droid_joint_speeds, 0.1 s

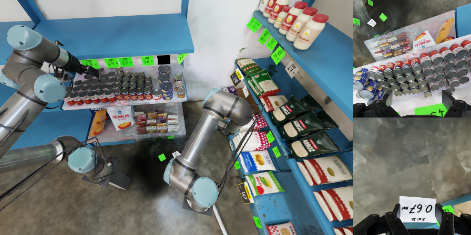R joints 71 -26 97 -169 -94 67, 654 -408 252, 12 -11 -99, 99 7 12, 64. L joints 72 -127 112 -102 -81 -16, 369 371 938, 49 1 -87, -1 100 1, 88. Camera -109 -200 1453, 53 13 -84, 24 -97 0

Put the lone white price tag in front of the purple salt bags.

[0.07, 0.30, -0.80, 0.19, -0.14, -0.37, 0.39, 0.00, 0.00, 0.00, 0.00, 0.00, 0.00, 0.00]
